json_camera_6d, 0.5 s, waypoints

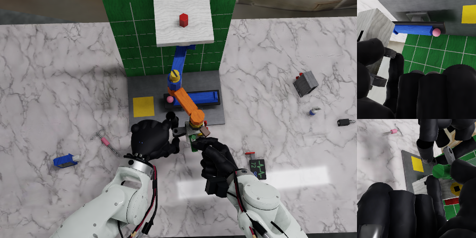R 44 62 960, -74 -67 0, 3 -3 -100, 23, tips -14 -140 196, -4 -165 189, -30 -137 94, -13 -136 82, 2 -128 80. L -5 39 995, 74 4 67, -18 -95 25, 16, tips -27 154 183, -18 167 177, -29 139 86, -18 136 76, 1 130 70. Camera 1124, 0 -29 -96
{"right": {"position": [0.044, 0.062, 0.960], "rotation": [-0.673, 0.738, -0.042, 0.029, -0.030, -0.999], "gripper": 0.023, "thumb": [-0.014, -0.140, 0.196], "index": [-0.004, -0.165, 0.189], "middle": [-0.030, -0.137, 0.094], "ring": [-0.013, -0.136, 0.082], "little": [0.002, -0.128, 0.080]}, "left": {"position": [-0.005, 0.039, 0.995], "rotation": [-0.645, 0.304, 0.701, -0.178, -0.952, 0.248], "gripper": 0.016, "thumb": [-0.027, 0.154, 0.183], "index": [-0.018, 0.167, 0.177], "middle": [-0.029, 0.139, 0.086], "ring": [-0.018, 0.136, 0.076], "little": [0.001, 0.130, 0.070]}}

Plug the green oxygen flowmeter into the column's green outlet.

{"right": {"position": [0.054, 0.071, 0.959], "rotation": [-0.672, 0.740, -0.037, 0.026, -0.027, -0.999], "gripper": 0.030, "thumb": [-0.014, -0.140, 0.196], "index": [-0.004, -0.167, 0.190], "middle": [-0.030, -0.137, 0.094], "ring": [-0.013, -0.136, 0.082], "little": [0.002, -0.128, 0.080]}, "left": {"position": [-0.006, 0.038, 0.996], "rotation": [-0.645, 0.307, 0.700, -0.181, -0.951, 0.251], "gripper": 0.000, "thumb": [-0.027, 0.154, 0.183], "index": [-0.018, 0.167, 0.177], "middle": [-0.029, 0.139, 0.085], "ring": [-0.018, 0.136, 0.076], "little": [0.001, 0.130, 0.070]}}
